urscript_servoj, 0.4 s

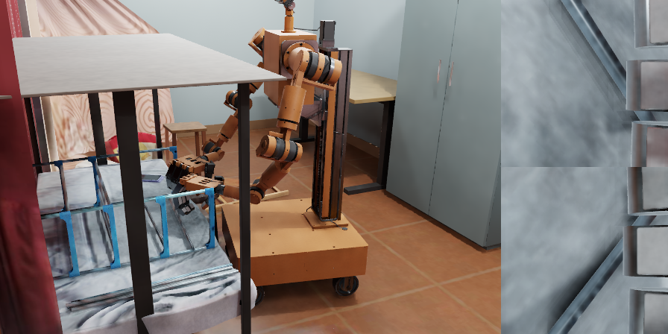R joints 132 -102 -116 5 -23 -62 12, 487 19 66, 0 0 -100, -100 5 0, 35, tips -134 -54 130, -133 -94 128, -111 -122 127, -88 -147 114. L joints -107 -74 -11 51 120 -58 28, 470 179 66, -1 0 -100, 96 27 -1, 35, tips -133 62 127, -130 103 125, -106 129 125, -82 153 114. Torso joints 490. Base. Camera 592 2126 964, -17 -92 -34, -98 18 0
servoj([2.3058, -1.7802, -2.0175, 0.0821, -0.4004, -1.0903, 0.2039]) # right
rq_move(177) # right
set_thumb([-0.134, -0.054, 0.130]) # right
set_index([-0.133, -0.094, 0.128]) # right
set_middle([-0.111, -0.122, 0.127]) # right
set_ring([-0.088, -0.147, 0.114]) # right
servoj([-1.8611, -1.2839, -0.1868, 0.8966, 2.0907, -1.0080, 0.4878]) # left
rq_move(181) # left
set_thumb([-0.133, 0.062, 0.127]) # left
set_index([-0.130, 0.103, 0.125]) # left
set_middle([-0.106, 0.129, 0.125]) # left
set_ring([-0.082, 0.153, 0.114]) # left
set_torso([0.490])
set_base([0.000, 0.000, 0.0000])

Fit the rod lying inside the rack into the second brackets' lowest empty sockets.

servoj([2.3455, -1.7976, -2.0263, 0.0872, -0.3986, -1.0569, 0.2226]) # right
rq_move(180) # right
set_middle([-0.110, -0.122, 0.127]) # right
servoj([-1.8901, -1.2591, -0.1988, 0.9437, 2.0713, -0.9640, 0.4975]) # left
rq_move(183) # left
set_torso([0.471])
